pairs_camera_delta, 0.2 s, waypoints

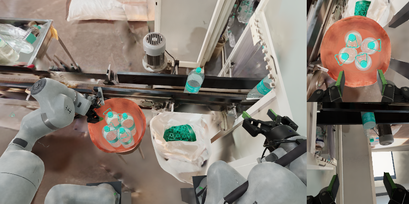R 368 39 628, -9 -50 86, -100 7 -6, 87. L -272 56 891, 34 32 89, 31 85 -42, 66. Camera 1115, 0 -45 -89

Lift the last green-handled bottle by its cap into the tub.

L: position x=+0 y=-19 z=-20 rotation rx=-0.5 ry=-1.2 rz=-0.6 grip=+2
